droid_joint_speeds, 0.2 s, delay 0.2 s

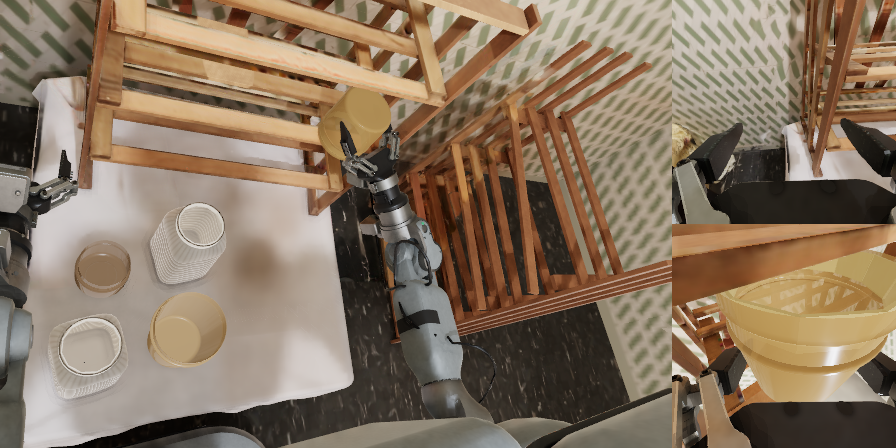R joints -63 62 34 80 -136 -26 43, 580 -289 411, 78 46 42, -51 86 0, 96. L joints 78 -77 -30 -115 -11 22 3, 537 223 305, 95 -11 -29, -12 -99 -1, 100. Camera 138 192 1028, 30 -51 -81, -19 -86 47

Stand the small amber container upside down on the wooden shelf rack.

[0.02, 0.01, 0.00, 0.01, 0.00, -0.02, 0.01, 0.00, 0.00, 0.00, 0.00, 0.00, 0.00, 0.00, 0.00, 0.00]
